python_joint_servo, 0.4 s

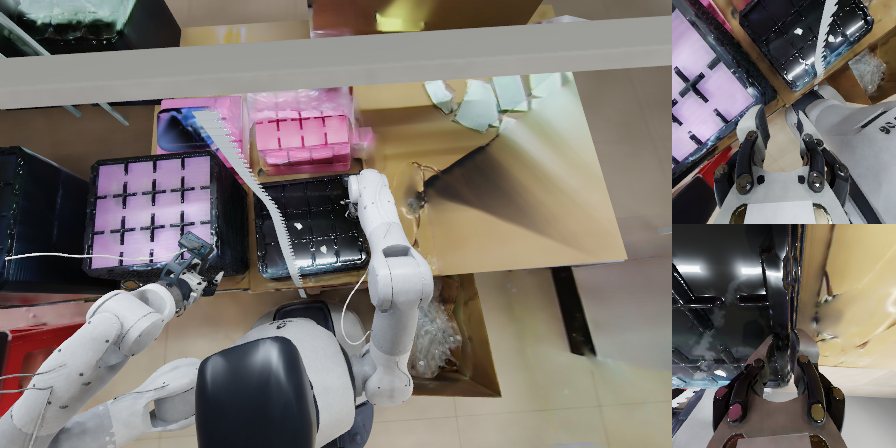R joints 46 -88 -88 -83 86 1 57, 462 -232 98, -3 5 -100, 5 -100 -5, 18. L joints 70 39 -115 -130 -61 9 -64, 275 162 372, 43 -29 -86, -56 -83 0, 39. Camera 180 -138 1145, 24 -1 -97, -7 -100 0
right.servo_j([0.811, -1.531, -1.540, -1.454, 1.504, 0.011, 0.994])
right.gripper.move(0.018)
left.servo_j([1.215, 0.677, -2.011, -2.266, -1.061, 0.153, -1.113])
left.gripper.move(0.039)

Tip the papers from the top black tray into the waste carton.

right.servo_j([0.873, -1.528, -1.542, -1.435, 1.503, 0.006, 1.085])
right.gripper.move(0.001)
